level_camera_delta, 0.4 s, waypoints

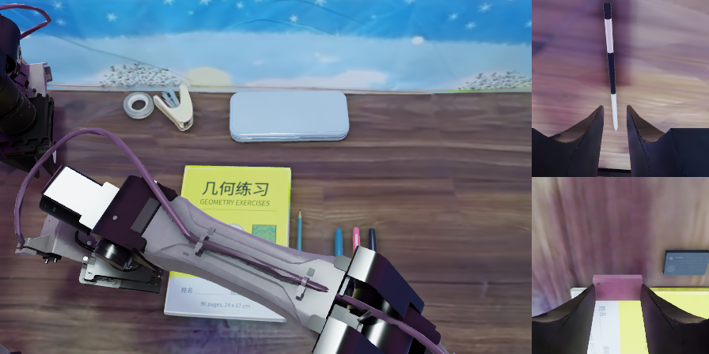R -173 682 168, -33 94 1, 7 1 100, 42. L -355 674 330, -1 100 3, 99 0 13, 21. Camera 725, 0 91 42, 100 0 0

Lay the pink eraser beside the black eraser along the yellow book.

R495504498502499503489 L498512498499500499499
